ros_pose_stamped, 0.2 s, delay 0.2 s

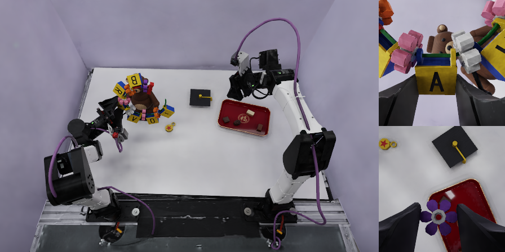R 421 -166 235, 47 63 -62, 78 -62 -4, 44. L 370 280 222, 67 -74 7, -11 -19 -97, 43. Camera -172 12 949, 52 0 -86, -1 -100 0
right_pose: {position: {x: 0.4215, y: -0.1657, z: 0.2349}, orientation: {x: -0.814, y: -0.383, z: -0.384, w: 0.208}}
right_gripper: {position: 0.0438}
left_pose: {position: {x: 0.3696, y: 0.2799, z: 0.2216}, orientation: {x: -0.312, y: 0.606, z: -0.707, w: 0.187}}
left_gripper: {position: 0.0427}

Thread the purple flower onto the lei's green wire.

right_pose: {position: {x: 0.4138, y: -0.0264, z: 0.2900}, orientation: {x: -0.770, y: -0.425, z: -0.397, w: 0.260}}
right_gripper: {position: 0.0333}
left_pose: {position: {x: 0.3698, y: 0.2802, z: 0.2217}, orientation: {x: -0.313, y: 0.606, z: -0.707, w: 0.188}}
left_gripper: {position: 0.0000}
